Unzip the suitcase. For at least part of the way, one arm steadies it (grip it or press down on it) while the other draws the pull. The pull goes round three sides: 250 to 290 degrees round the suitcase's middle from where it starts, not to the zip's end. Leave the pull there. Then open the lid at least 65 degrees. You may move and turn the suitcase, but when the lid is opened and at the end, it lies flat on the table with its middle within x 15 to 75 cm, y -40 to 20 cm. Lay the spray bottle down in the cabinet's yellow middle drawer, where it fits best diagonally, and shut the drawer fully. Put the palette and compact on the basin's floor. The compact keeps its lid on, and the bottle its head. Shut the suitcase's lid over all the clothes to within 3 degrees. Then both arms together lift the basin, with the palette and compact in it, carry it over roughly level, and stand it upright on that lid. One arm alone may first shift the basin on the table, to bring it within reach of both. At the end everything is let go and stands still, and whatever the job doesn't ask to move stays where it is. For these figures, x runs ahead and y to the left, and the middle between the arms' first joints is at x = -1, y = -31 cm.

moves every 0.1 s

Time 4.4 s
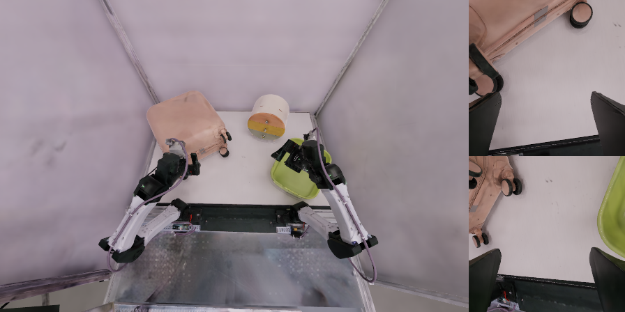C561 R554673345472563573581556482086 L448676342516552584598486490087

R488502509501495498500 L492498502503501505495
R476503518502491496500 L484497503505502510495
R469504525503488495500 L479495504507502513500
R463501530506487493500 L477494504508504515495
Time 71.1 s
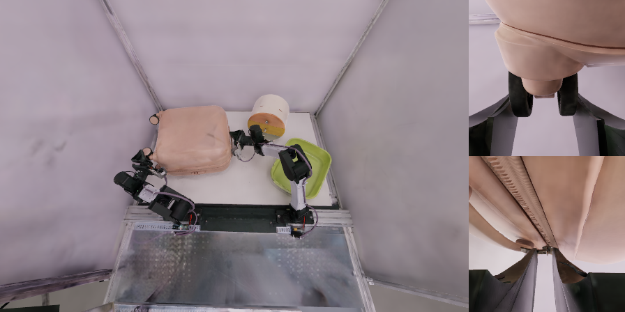C561 R494710408409529530473404511012 L386689361520506598499600495048

R497497542503500502490 L504502501
R498497537503501501490 L504502501
R499498531503501501490 L504502501
R500498522503501500490 L504502501
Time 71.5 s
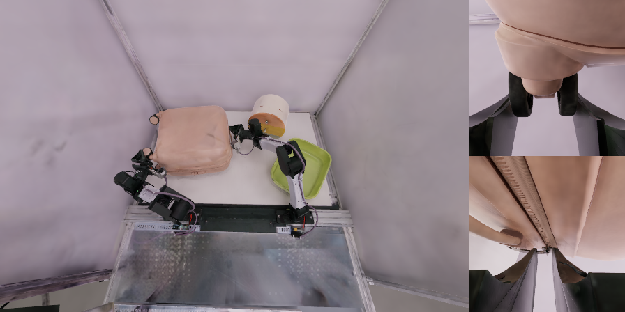C561 R493710418409527530475404510012 L386689361520506598499600495048

R501498519503502501490 L504502501
R501498518503503501490 L504502501
R501498518503503501490 L504502501
R501498518503503502490 L504502501
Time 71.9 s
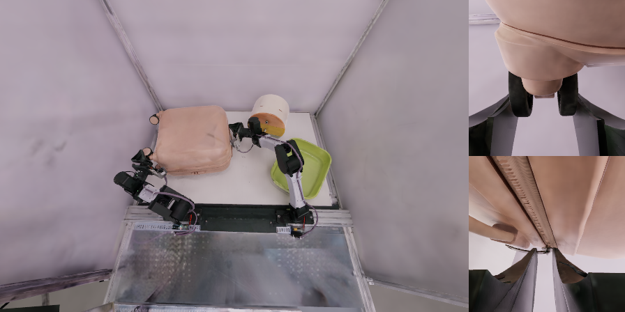C561 R492710422409526531475404509012 L386689361520506598499600495048

R501498517502503502490 L504502501
R501498517502503502490 L504502501
R501498517502503502490 L504502501
R501498514502503502490 L504502501
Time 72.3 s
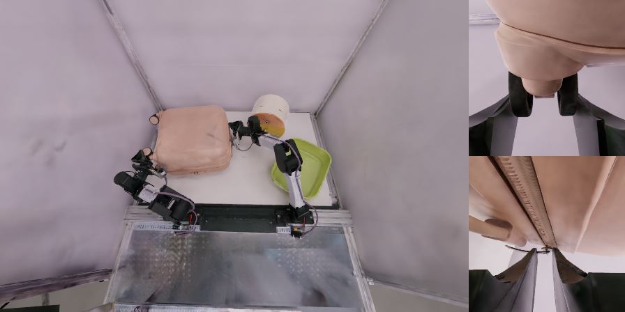C561 R492710425409525532476403508012 L386689361520506598499600495048

R502498511501502502490 L504502501
R502498508 L504502501
R502498508 L504502501
R502499507 L504502501
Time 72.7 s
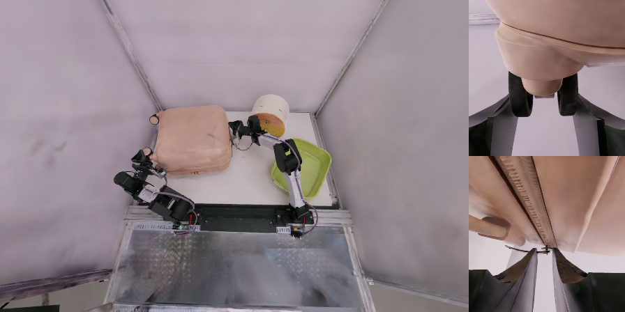C561 R492710426408525532477403508012 L386689361520506598499600495048

R502499507 L504502501
R502498506 L504502501
R503499506 L504502501
R502499506 L504502501
R502498506 L504502501
R503499506 L504502501
R502498506 L504502501
R503499506 L504502501
R503499506 L504502501
R502498506 L504502501
R502499506 L504502501
R502499506 L504502501
R503498506 L504502501
R503498506 L504502501
R503498506 L504502501
R502499506 L504502501
R503499506 L504502501
R502498506 L504502501
R499499502500500501525 L504502501
R496500498500499500525 L504502501
R496500498500499500523 L504502501
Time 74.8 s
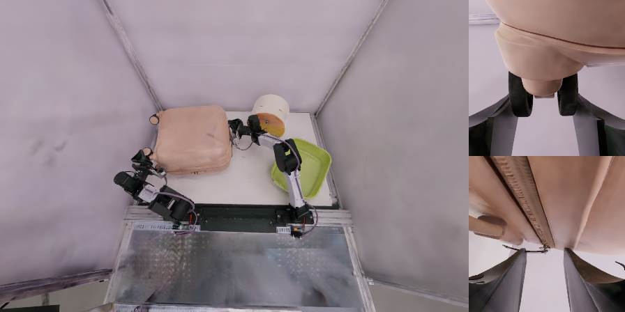C561 R492710427408524532477403508035 L386689361520506598499600495048

R497502497 L504502501
R504500484 L504492501501502501490
R511499471 L505483501503502504490
R517493459496501500505 L505475500504502506490
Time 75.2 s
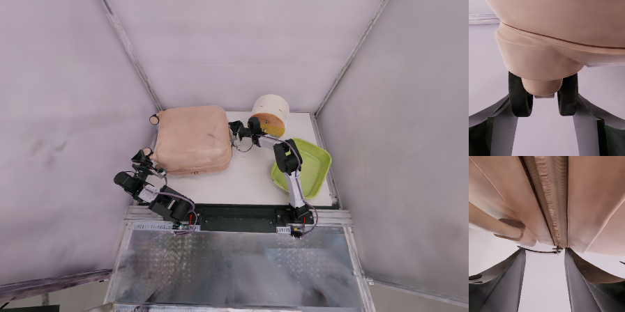C561 R493713423409526532476404510037 L386689361520506598499600494048

R519477454495503500505 L505468501505502508490
R517468460494504500500 L505464501506502509490
R519464463493508500500 L505457502507502511490
R523473463488510498500 L505449503509502514490
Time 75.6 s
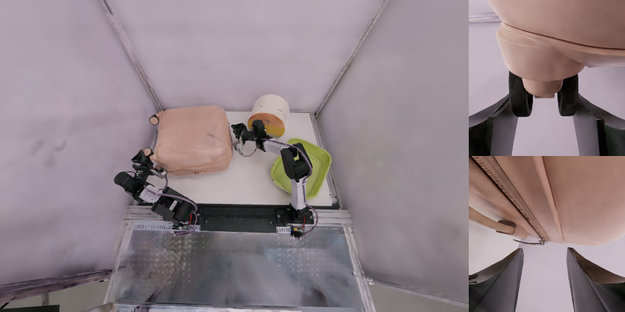C561 R498704412410526534477404513041 L387689361519507598500600493048

R526488462484511497500 L504444503510503515490
R529496462480513496500 L503431509510504515490
R532500461478514495500 L503418515511505516490
R526506469481511496500 L503421514511504516490
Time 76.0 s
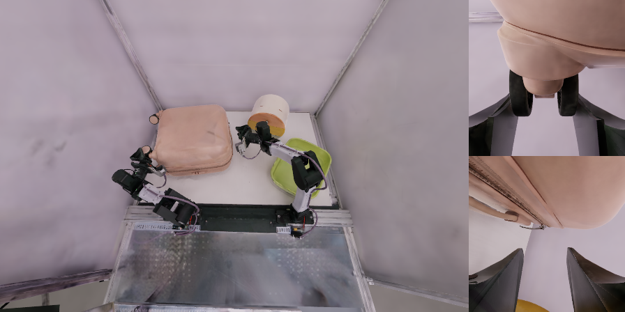C561 R504697402414532539477406527041 L387683362519506598501600493048

R522508475484509496500 L503428512511503517490
R525511474483510496506 L503428514511504516490
R531514467479513495506 L503419519511505517490
R527511470482510496500 L503422517511505517490
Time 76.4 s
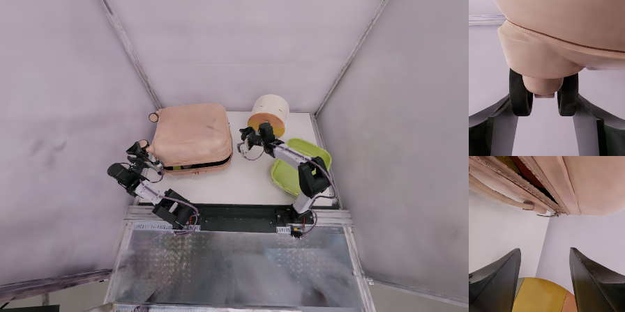C561 R510697397418539543478411540046 L386675366521506598501600494048

R522504475486509497500 L504430514512505517490
R524506475485510497500 L504432515512505517490
R531512469480513496500 L504422521512507517490
R527512472483510496500 L504424520512507517490
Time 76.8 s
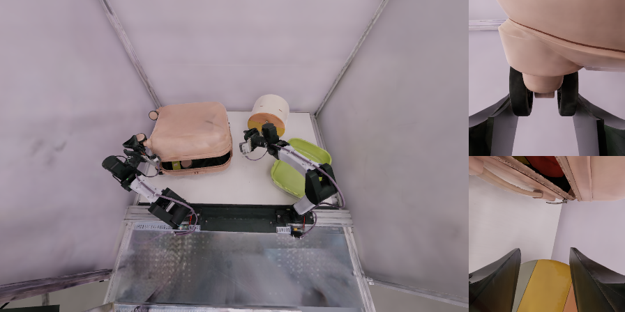C561 R516694392423544545482416550046 L386668370524506597501600494048

R524510475486509497500 L505429516513506517490
R527511474484510497500 L506431516513506516490
R534513470480513496500 L505423523513508516490
R531512473483511496500 L505426520513508517490
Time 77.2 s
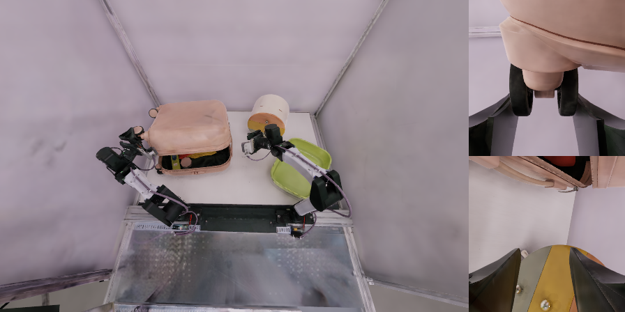C561 R521692386426549546485421560046 L385660376529506596501600494048

R526510475486510497500 L507431516513507516490
R530511474484512496505 L507433516513506516490
R537511469481515496505 L507425523514508516490
R533510473483512496500 L507428520514507516490
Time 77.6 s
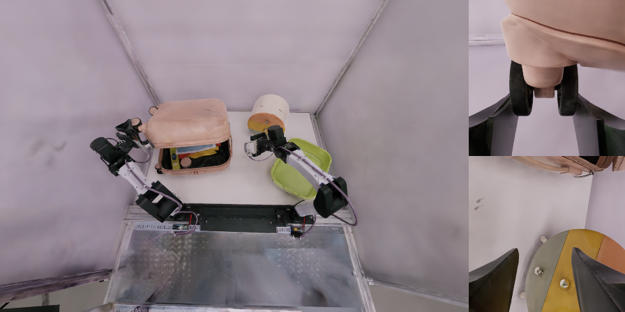C561 R526692380431556547489429569051 L384653382533505594501600494048

R529506477487511497500 L507434515514506516490
R531506475486512497500 L506440517513505514490
R536504469483515497500 L504438525512505512490
R537500469484514497500 L503438527511504511490
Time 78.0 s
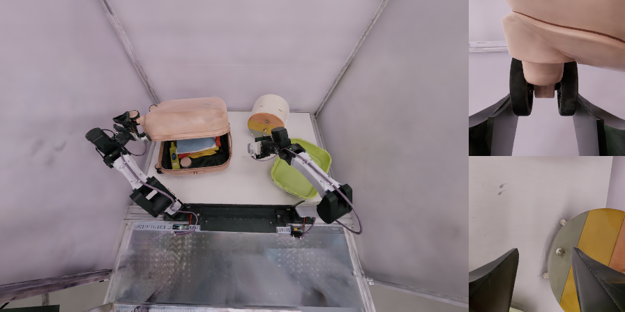C561 R533692374437562547495437577051 L383648388537505593501600494048

R539497465485515497505 L502450527509503508490
R539498462484516497505 L500461526506501505490
R537503461483515497500 L499468525505500504490
R538504459483516497500 L498474526503500502490
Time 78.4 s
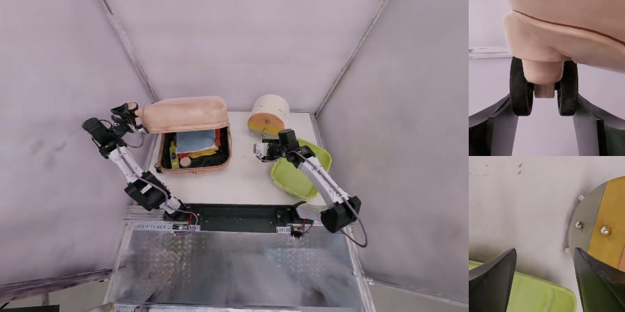C561 R542689365444568547504446584055 L383643395540505591501600494048

R539506457483516497500 L498481525501499500490
R538508456483516496500 L497486525499498498490
R538510454483516496500 L497488519500498498490
R537512452482516496500 L498491514500497498490
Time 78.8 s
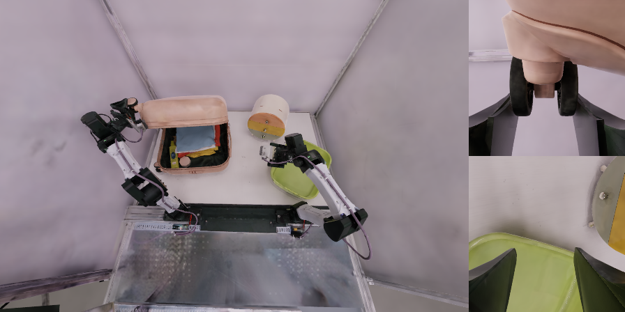C561 R551689355451574546515455588055 L382641399541505591501600494048

R536514452482516496500 L499493511500497498490
R535518451482517496500 L499493510500497498490
R534522450482517495500 L498493510500497498490
R533526451481517495500 L499493510500497498490
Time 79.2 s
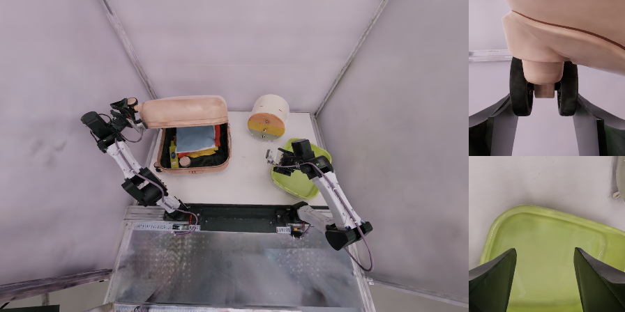C561 R559689344458579545526463589055 L382641399541505591501600494048

R532535450480518494500 L498493510500497498531
R531540451478519494500 L499493510500497498531
R526539456480517495500 L498493510500497498529
R522539463481518495500 L488488493502495500500
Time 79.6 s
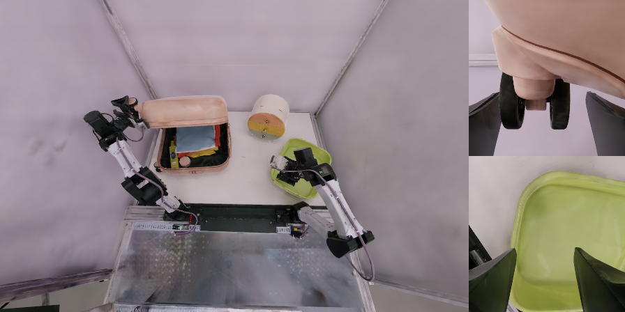C561 R565696333466585540538474589055 L384643401543506590504600491077

R518541468482519496500 L479484477503495502500
R515541472483518496500 L477483469503495502500
R512531478487513497500 L482484458502491501500
R509520485491509497500 L493483453501489502500
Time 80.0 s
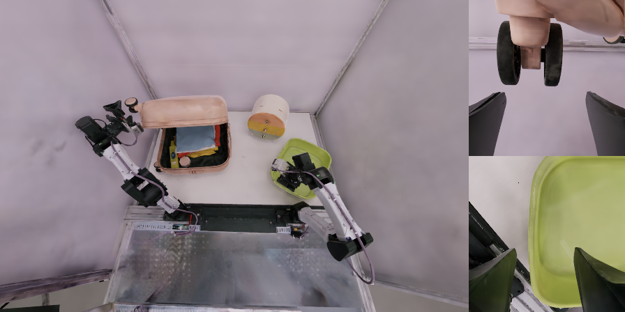C561 R568703328472589535550482584055 L377644393539507592508599489077

R507513488494505497500 L502484449501487502500
R506512489494503497500 L502481462502489503500
R506512489495502498500 L506489466501486503493
R505512489494502498500 L510497470500484503493
